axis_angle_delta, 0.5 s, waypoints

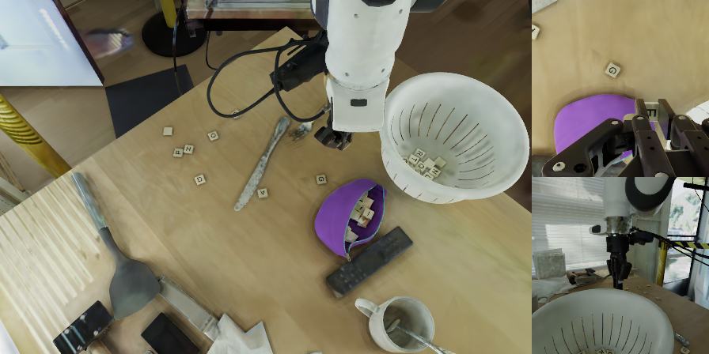R 614 59 140, -4 9 -100, -66 74 9, 17. Camera 975 -79 721, -44 0 -90, 0 100 0

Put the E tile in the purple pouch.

position: 11.8 3.1 -4.0; rotation: 0.29 0.09 0.95 16.1; gripper: 0.0
